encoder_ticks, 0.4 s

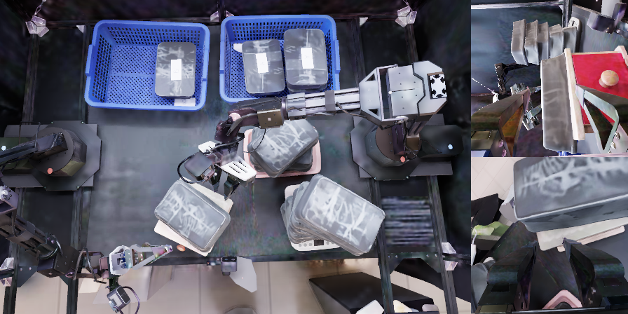R joints -2 18 0 48 64 -61, -135 15 152, -67 22 -71, 62 70 -37, 30. L joints -71 22 40 100 83 -63, -267 153 137, 10 -99 -1, 0 1 -100, 59. Camera -208 -14 952, 20 -1 -98, -3 -100 1
2027,2258,2053,2593,2777,1350,30,1240,2301,2499,3191,2994,1334,59

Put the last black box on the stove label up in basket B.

2027,2258,2053,2593,2777,1350,30,1237,2313,2496,3191,3003,1324,60
